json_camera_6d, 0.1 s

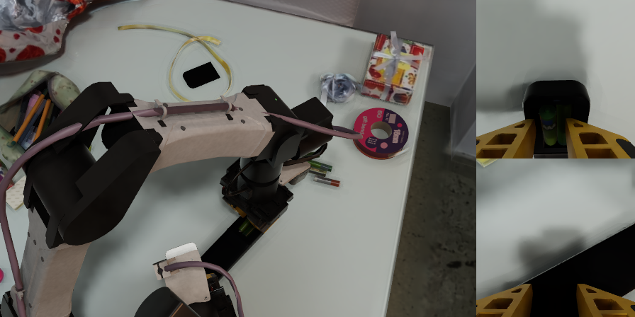R -74 190 829, -23 -27 93, 94 -32 14, 31. L 22 88 882, -6 55 83, 74 58 -33, 20. Camera 841, 0 -49 -87
{"right": {"position": [-0.074, 0.190, 0.829], "rotation": [-0.258, -0.908, -0.330, 0.938, -0.317, 0.139], "gripper": 0.031}, "left": {"position": [0.022, 0.088, 0.882], "rotation": [0.668, -0.595, 0.447, 0.742, 0.582, -0.333], "gripper": 0.020}}

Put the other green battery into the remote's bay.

{"right": {"position": [-0.074, 0.194, 0.831], "rotation": [-0.270, -0.914, -0.303, 0.934, -0.325, 0.148], "gripper": 0.030}, "left": {"position": [0.026, 0.078, 0.875], "rotation": [0.670, -0.619, 0.410, 0.742, 0.582, -0.334], "gripper": 0.024}}
